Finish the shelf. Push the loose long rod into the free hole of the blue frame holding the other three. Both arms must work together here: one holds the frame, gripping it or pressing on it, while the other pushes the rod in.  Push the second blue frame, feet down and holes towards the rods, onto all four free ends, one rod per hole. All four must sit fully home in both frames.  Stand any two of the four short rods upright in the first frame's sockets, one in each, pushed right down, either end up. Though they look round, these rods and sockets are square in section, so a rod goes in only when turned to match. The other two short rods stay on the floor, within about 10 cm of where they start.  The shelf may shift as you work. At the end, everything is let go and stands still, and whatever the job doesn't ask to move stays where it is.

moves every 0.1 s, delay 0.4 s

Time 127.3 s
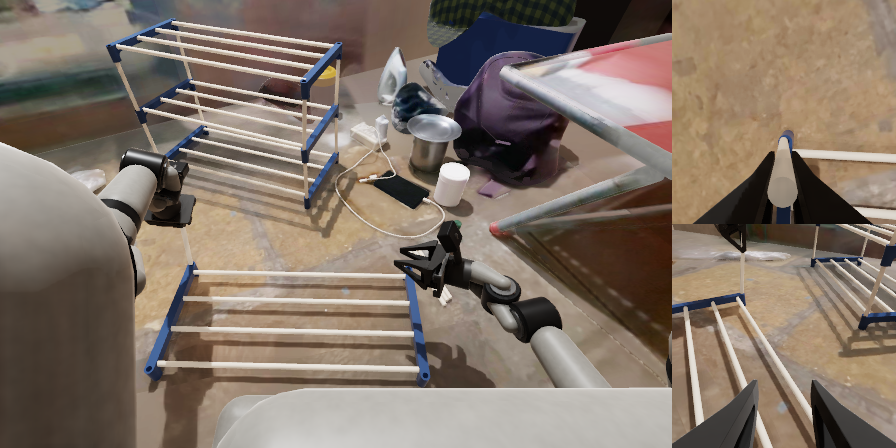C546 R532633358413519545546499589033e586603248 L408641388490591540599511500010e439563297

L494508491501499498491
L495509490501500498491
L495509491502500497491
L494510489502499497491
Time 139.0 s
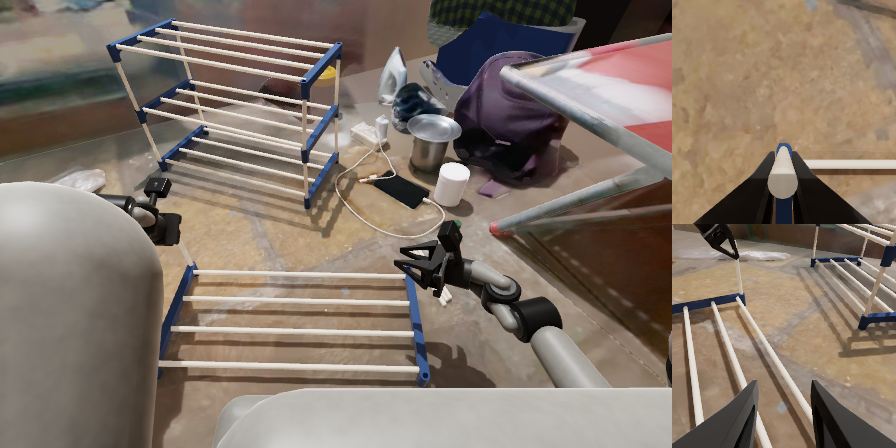C546 R532633358413519545546499589034e586603248 L405646384501582557600500498013e428573282

L500501500500500501510
hold
hold
hold
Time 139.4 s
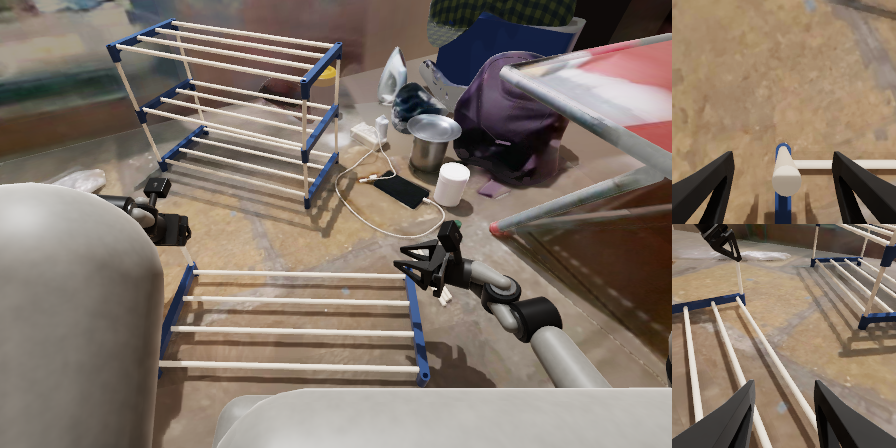C546 R532633358413519545546499589037e586602248 L405646384502582557600499498066e428573281

R504505500497502498500 L499489492
R508508500495504496500 L499476485
R516513500492508492500 L495458473
R520519500489510490500 L491448463
R522521499488511489500 L509457466498503498500
R522521499488511489500 L527472474498507495500
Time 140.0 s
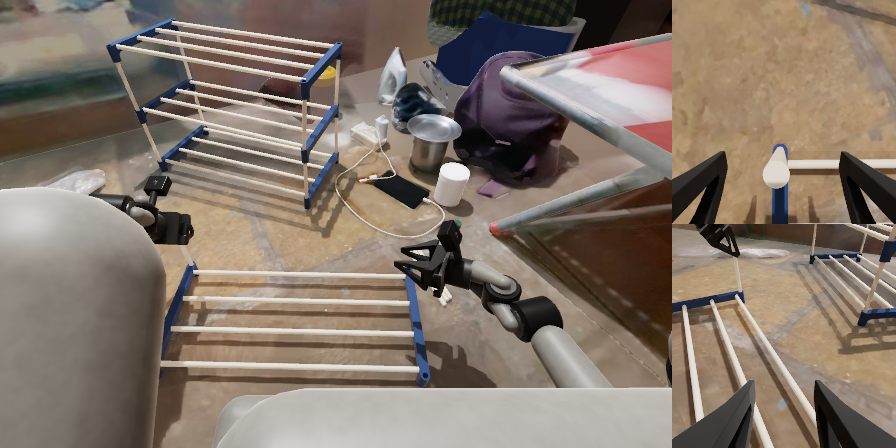C546 R533634358414521546547501588037e586602247 L407643383502581559600499497071e425573278

R522520499488511489500 L554491485498512490500
R522520500488511489500 L567499493498514487500
R522518500489511489500 L572498499499515485500
R522517501489511489500 L577497501500516485500
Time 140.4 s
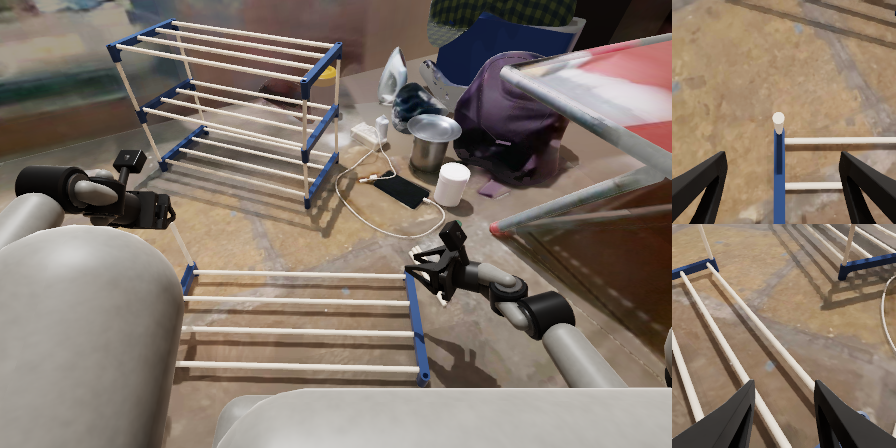C546 R541640359425539553560507580037e589601245 L408621374505579560600497495071e416569265

R521516502489511490500 L575492503501516485500
R519516502489511490500 L575490504502516485500
R518516502489511490500 L574491504502516485500
R518516502489511490500 L575490504502516485500
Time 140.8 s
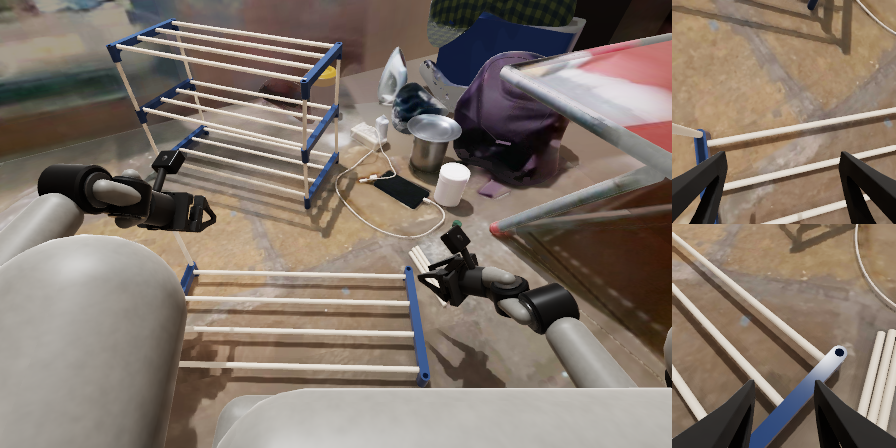C546 R550649358442560555573510567037e590600246 L434620371530577556595480476071e416571264

R520517502489511490500 L574489505502516486500
R519517502489511490500 L572489506502516486500
R517515502490510491500 L568490506502515486500e525512523
R515513503490510491500 L564490505502513487500e526511522
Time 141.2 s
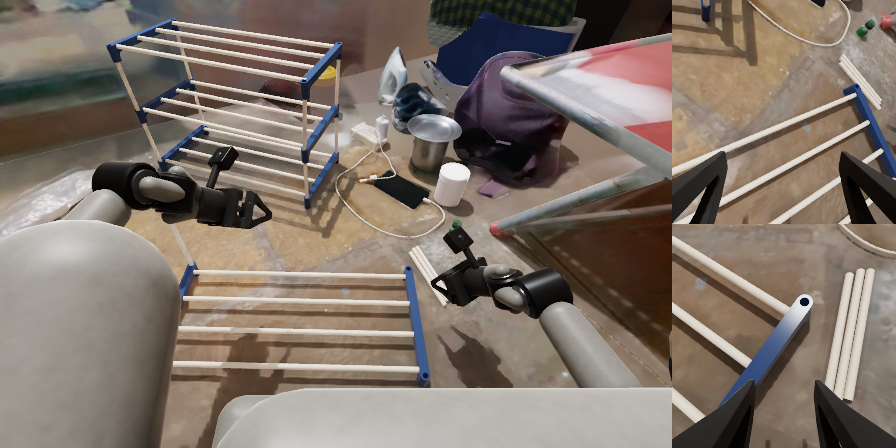C546 R559656358461576552584508553037e589600250 L464617371558567546581461456071e420574269

R509516503493507494500 L553492504502511490500
R502517503497503497500 L545494502501509492500
R499515502 L527495504501505495500
R498512500 L518497502501504497500
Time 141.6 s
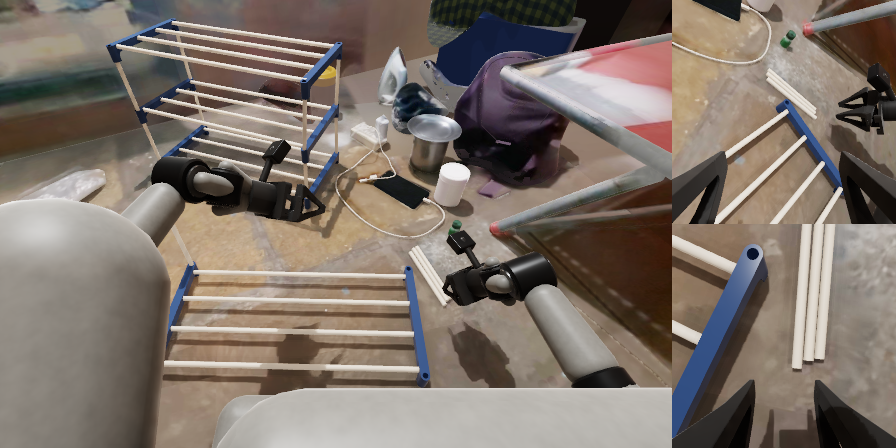C546 R568663358480588543592502538037e586601256 L492614373578553533561449440071e428577277

R497506501 L509500500
R497503501 L504502500
R497502501 L502502500
R497502501 L502501500
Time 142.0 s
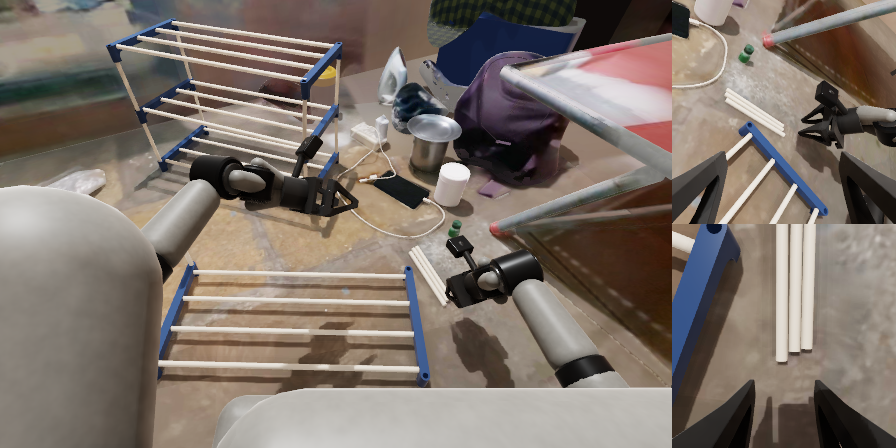C546 R571668358486591539594500534037e583601260 L506611374586544526549444433071e435579283

R497502501 L502501500
R497501501 L502501500
R497501501 L502502500
R497501501 L502502500
R497501501 L502501499
R497501501 L502501499
R498501501
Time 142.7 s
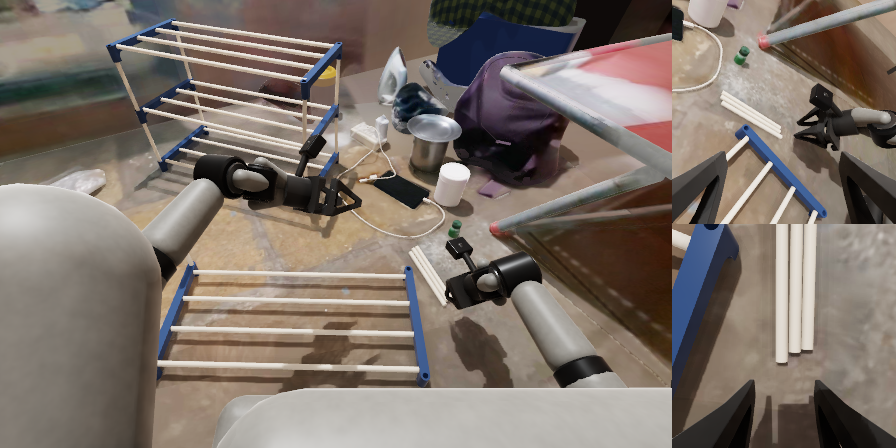C546 R570669358486591539594500534037e583601261 L508611374586544525548444432071e435578283

hold
L501502499
hold
hold
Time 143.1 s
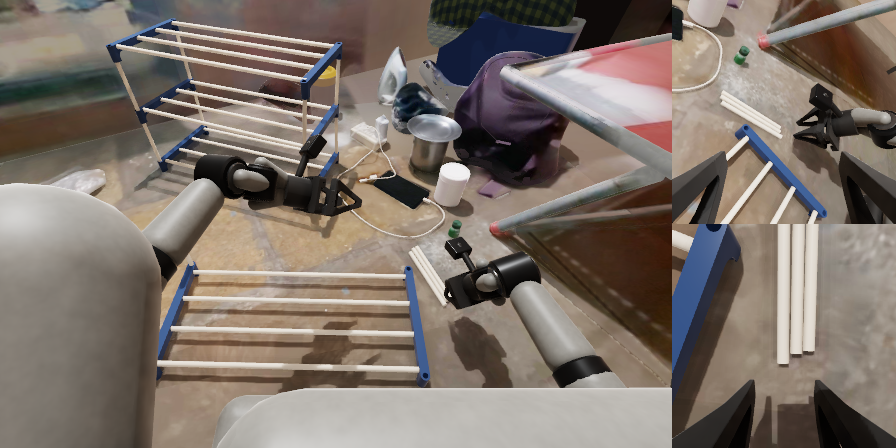C546 R570669358486591540594500534037e583601261 L508611374586544525548444432071e435578283

hold
R499506500500500501481
R499511500500500501481
R500519500500500500489
R499524500
R498524500500501501500
R499522501
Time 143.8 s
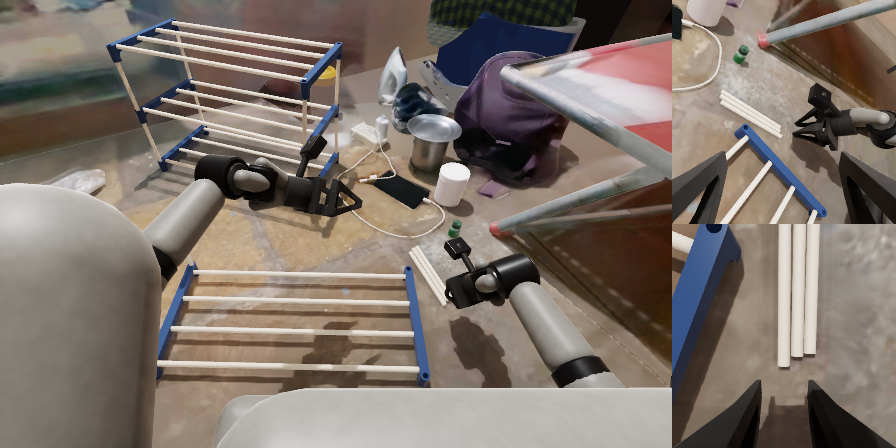C546 R570671358485590540594500534023e582601261 L508611374586544525548444432071e435578283

R500516502
R501512502
R501507503
R502505502
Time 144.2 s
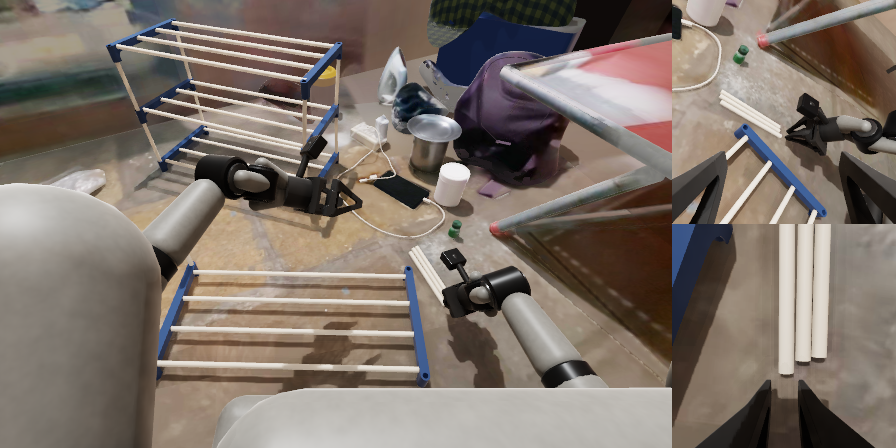C546 R569680358485590540594501534017e580602262 L508611374587544524548444432071e435578283

R502502502
hold
hold
hold
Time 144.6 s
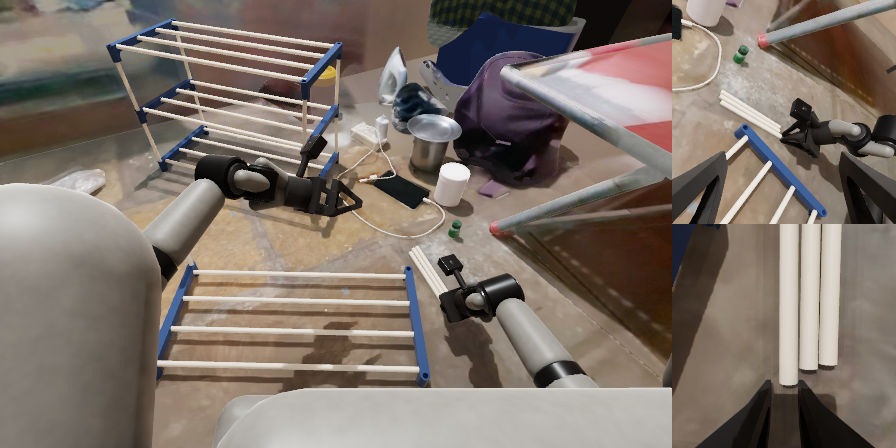C546 R569685358485590540594501534017e578602263 L508611374587544524548444432071e435578283

R501500503
R499500505
R498500508
R498500510
R498499509
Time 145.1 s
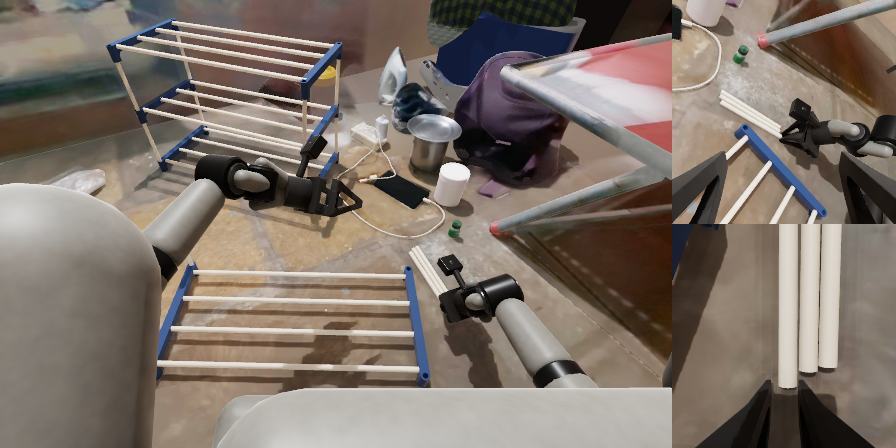C546 R569685358485590540594501534017e578602264 L508611374587544524548444432071e435578283

R497499507
R498500505
R498501503
R499501502
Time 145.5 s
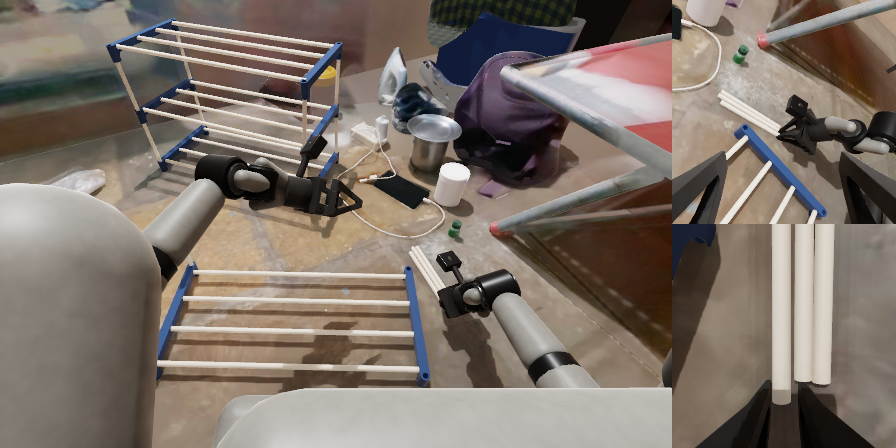C546 R569685361485590540594500533017e577601267 L508611374587544524548444432071e435578283

hold
hold
hold
hold
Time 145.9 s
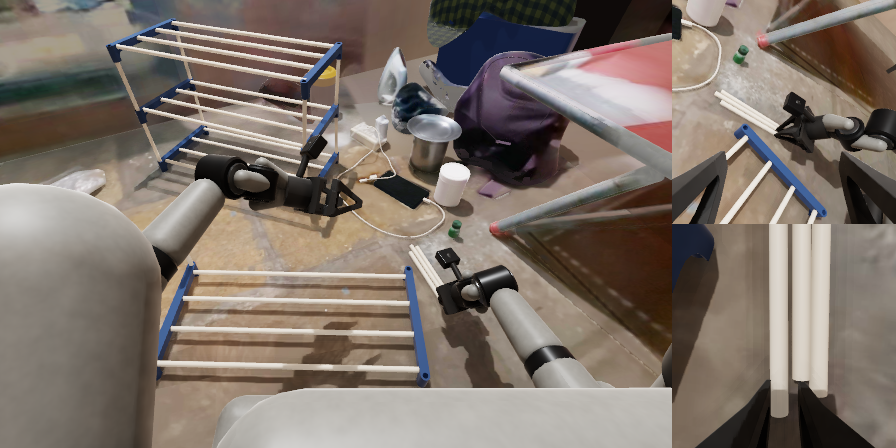C546 R569684363486590540594500533017e576601268 L508611374587544524548444432071e435578283

R498502499500500499483
R496504499500500499483
R496504498500500500492
R499504498500500500493
R499503498500500500493
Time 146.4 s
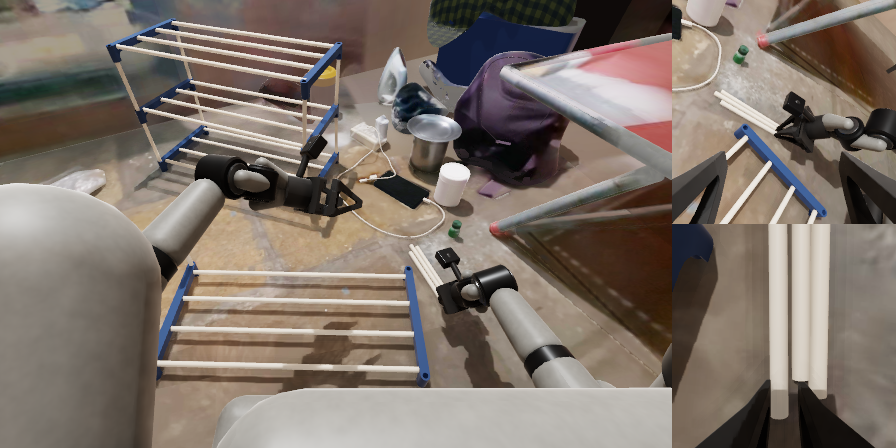C546 R569684363486590540594500533013e576601269 L508611374587544524548444432071e435578283

R500503498
R500503498
R500503498
R500503498
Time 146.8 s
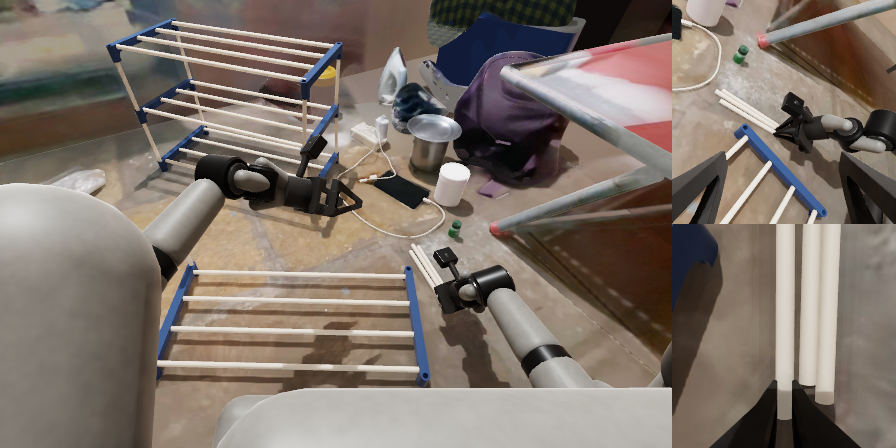C546 R568685364486590541594500533009e575601269 L508611374587544524548444432071e435578283

R500503498
R500503498
R500502498
R500502498
R500502498
R500502498
R500502498
R500503498
R500492498 L502501501500500500469
R500481498 L504502501500500500469
R499465501501499501492 L506504502499500500481
R501455503502498501492 L507506502
R497459506509494502492 L507507502
R492470505513490503492 L508506502
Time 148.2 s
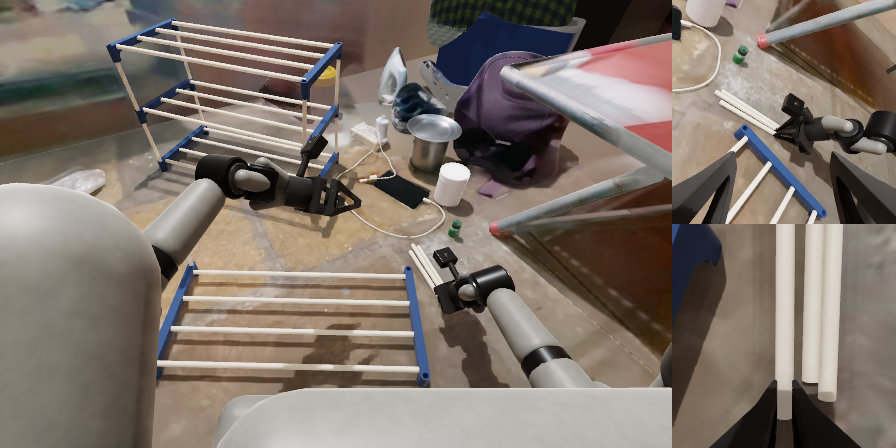C546 R567683363486590541594500533009e576601268 L509611374587544524547444432049e436579284

R489485499516487505492 L508506503
R489490499518486505492 L508506504
R488489502520485505492 L508506503
R488486504521485505492 L507506503
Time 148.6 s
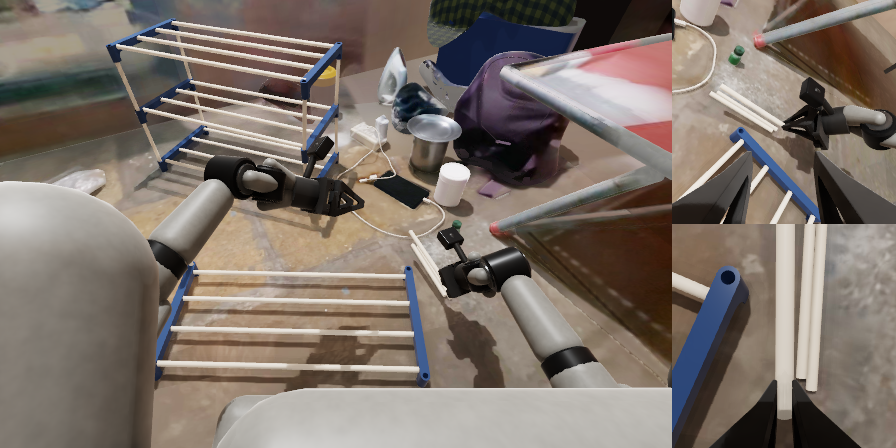C546 R565666366482586548592498538009e581601262 L512612374587543523547443432038e438579285

R488485505521485505492 L507506503
R490488504521485504493 L507506504
R490489503520485504493 L508506503
R489488504520485504493 L508506503
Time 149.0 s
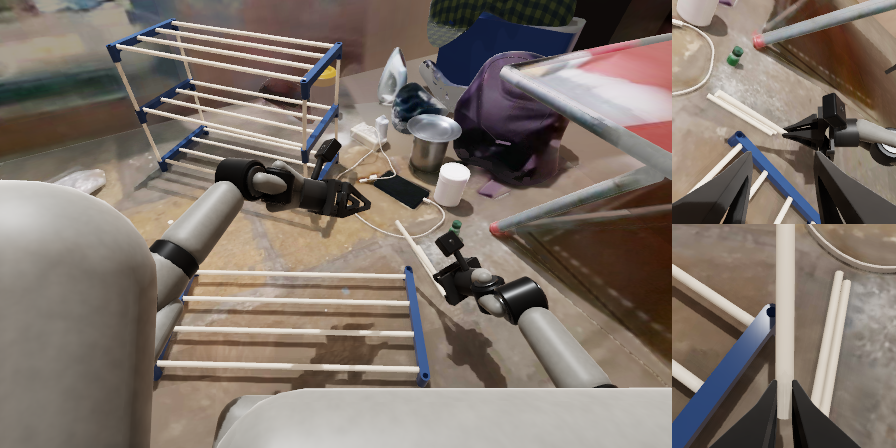C546 R559661366464568564583492555009e586602253 L515614375587543523547443432038e440580286

R489486506520486504493 L507506503
R489485508519487504493 L506506503
R491484509516489503493 L505505502
R494486509513491502493 L504505502
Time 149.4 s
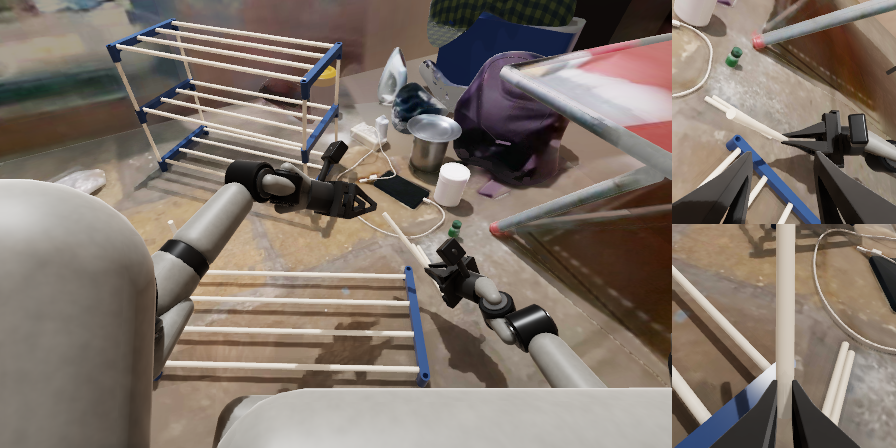C546 R553656367446544571571479567009e586602250 L518616376587543523547443432038e443581287

R496489508509494501492 L502504502
R498492507506497501492 L501503502
R500493505503498500492 L500503501
R501496504 L499503501
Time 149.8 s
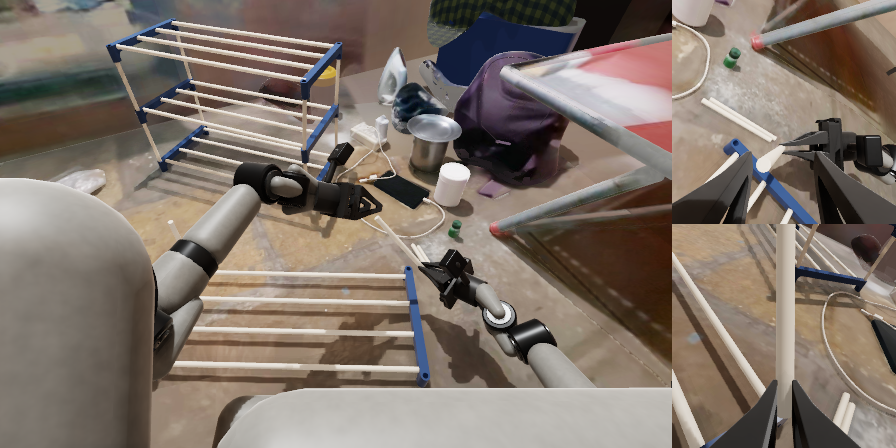C546 R549653367432525569560466572009e584602255 L521617377587543523546443432038e445581288

R502496504 L499503501
R502496504 L499503501
R502496504 L499503500
R502496504 L499503501
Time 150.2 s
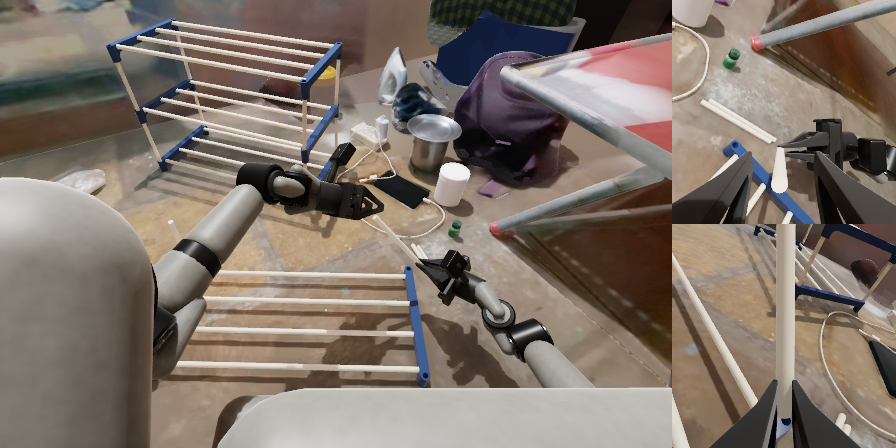C546 R547651368428519567558463573009e582602259 L522617377587543523546443432038e445581289

R502496504 L499503500
R502496504 L499503500
R502496504 L499503500
R502497504 L498503500
R501499502 L499503500
L499503500
L499503500
L499502500
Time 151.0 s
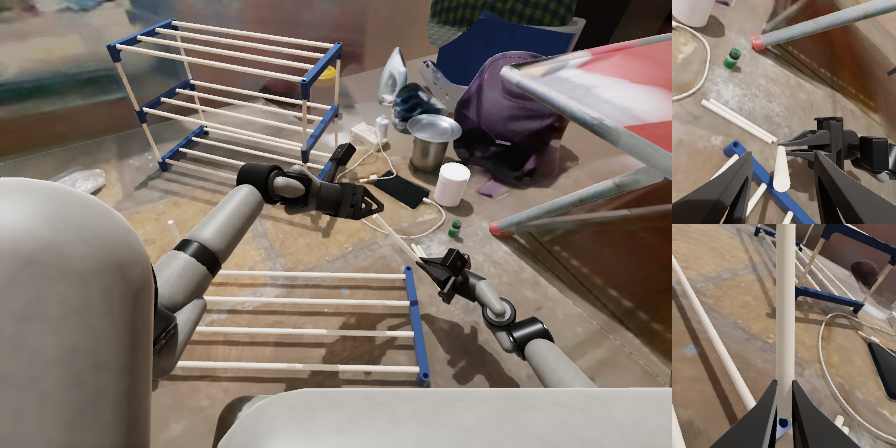C546 R548650369428519567557462573009e582602259 L522617377587543524547443432038e445581289

L499502500
L499503500
L499503500
L499502500
L501509496
L503516491
L507524487499500502500
L509531483498500502500
L512524491
L514516499
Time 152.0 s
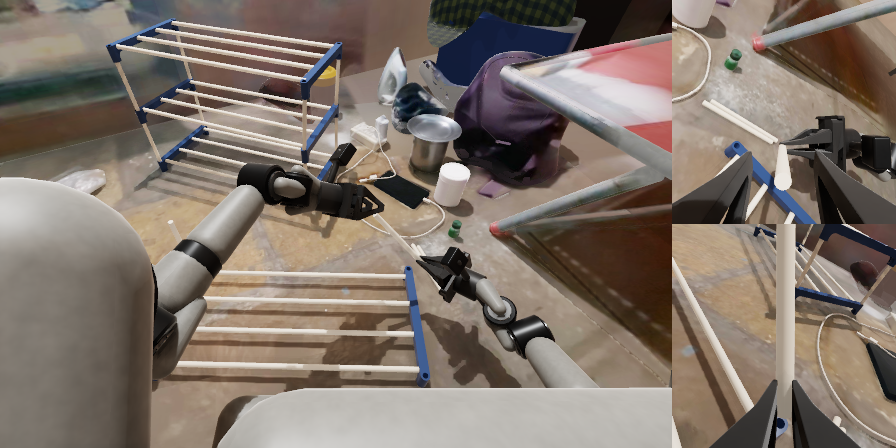C546 R548650369428519567557462573009e582602260 L522618377587543524547444432038e446582288

L513509502
L509504503
L504503502
L500502501
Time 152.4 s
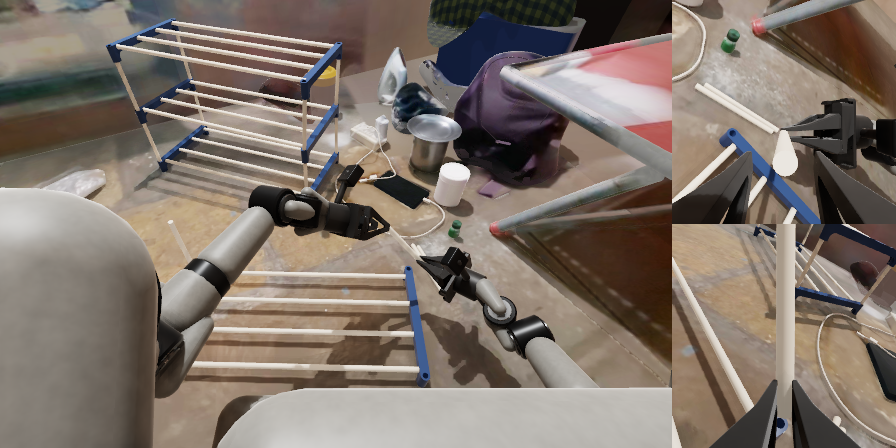C546 R548650369428519567557462573009e582602260 L526628372586545523548443433038e447585286

hold
hold
L500502501500499501461
L500502501500499501461
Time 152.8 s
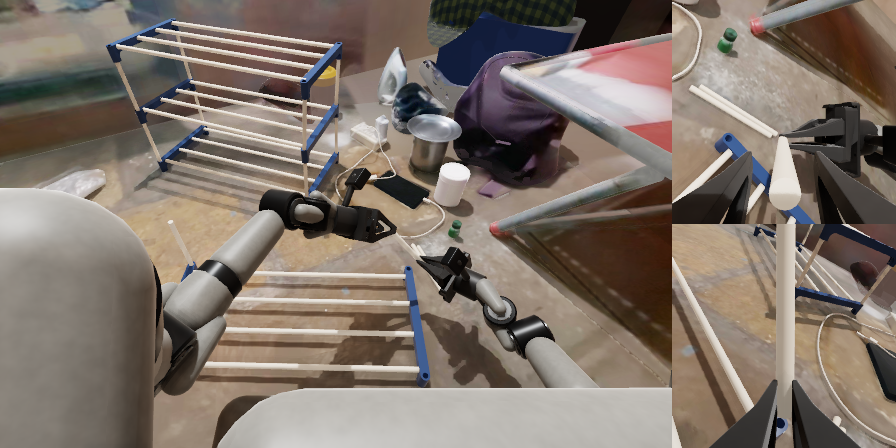C546 R548650369428519567557462573009e582602260 L529629373586545523548443433038e450586287

L501502500500500500475
L501501499500500500491
L501500500500500500491
L500501500500500500491
